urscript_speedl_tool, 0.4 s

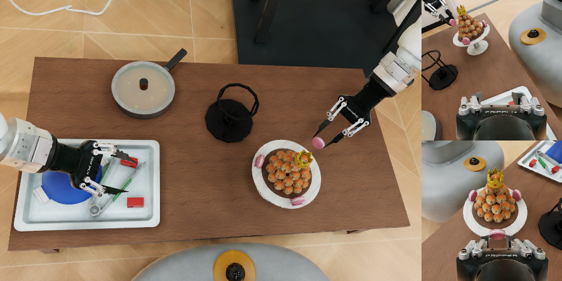R 400 715 351, -47 78 -42, -67 -1 74, 31. L -46 709 231, 75 66 4, -20 27 -94, 60. Camera 1068, 16 90 41, 98 -18 0

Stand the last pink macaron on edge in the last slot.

speedl(in_tool([0.006, 0.000, 0.030, 0.00, 0.00, 0.00]), a=5) # right
rq_move(180) # right
speedl(in_tool([0.000, 0.000, 0.000, 0.00, 0.00, 0.00]), a=5) # left
rq_move(104) # left
